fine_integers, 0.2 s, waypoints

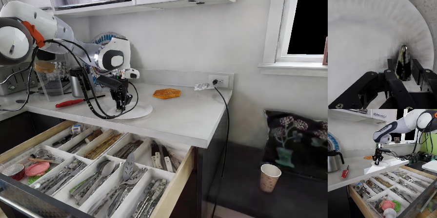R 711 150 21, -2 17 -98, -2 98 17, 32. Camera 100 -607 402, 73 56 -39, 59 -80 -6
71090,14970,2052,385,-31086,-2691,3171

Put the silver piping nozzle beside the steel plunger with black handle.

70871,15134,1904,354,-31279,-2753,3211
